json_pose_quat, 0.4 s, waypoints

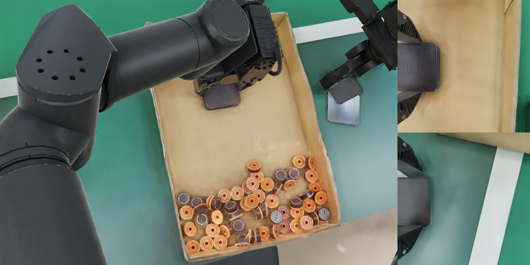R 461 -272 5, -4 2 -100, 44 -90 -4, 80. L 431 2 22, 0 -1 -100, 17 -99 1, 74. Camera 146 216 859, 22 -19 -96, -5 -98 18
{"right": {"position": [0.461, -0.272, 0.005], "rotation": [0.014, -0.974, -0.225, 0.016], "gripper": 0.080}, "left": {"position": [0.431, 0.002, 0.022], "rotation": [0.005, 0.996, 0.084, 0.001], "gripper": 0.074}}

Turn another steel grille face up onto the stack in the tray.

{"right": {"position": [0.462, -0.272, 0.007], "rotation": [0.012, -0.974, -0.226, 0.016], "gripper": 0.066}, "left": {"position": [0.431, 0.002, 0.021], "rotation": [0.001, 0.996, 0.084, 0.000], "gripper": 0.088}}
